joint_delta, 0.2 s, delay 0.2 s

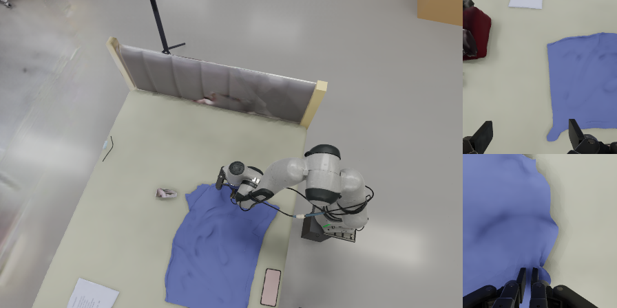R joints 17 22 -16 -136 14 156 -9, 507 -308 32, 1 0 -100, -5 -100 0, 12. L joints 7 -64 4 -163 -1 126 11, 346 351 385, 46 0 -89, -3 -100 -2, 89. Camera 417 149 1626, 9 -38 -92, -97 -24 0

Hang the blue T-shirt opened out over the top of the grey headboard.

R559337461496386347626488
